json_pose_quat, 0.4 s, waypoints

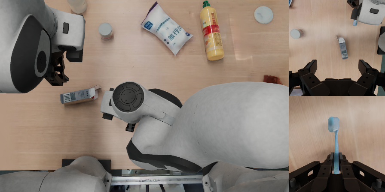R 217 80 60, -1 0 -100, 98 -20 -1, 9. L 323 248 311, -1 1 -100, -100 1 1, 85. Camera 124 38 905, 19 1 -98, 2 -100 -1
{"right": {"position": [0.217, 0.080, 0.060], "rotation": [0.004, -0.776, -0.631, 0.003], "gripper": 0.009}, "left": {"position": [0.323, 0.248, 0.311], "rotation": [0.000, -0.704, 0.710, 0.009], "gripper": 0.085}}

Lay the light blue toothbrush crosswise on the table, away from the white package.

{"right": {"position": [0.177, 0.077, 0.048], "rotation": [0.001, -0.732, -0.681, 0.001], "gripper": 0.000}}
